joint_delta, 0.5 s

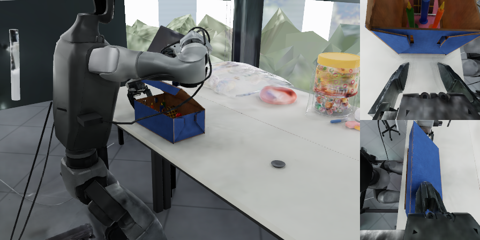R joints -80 -68 52 -20 54 45 57, 250 -39 158, -4 67 -74, 100 6 0, 0. L joints -34 72 -40 1 -30 5 -62, 243 146 29, 2 -67 -74, -100 -5 2, 58. Camera -351 -951 479, 52 77 -37, 83 -56 -1

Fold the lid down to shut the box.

R570495517458490465453500 L495500500499505501502502
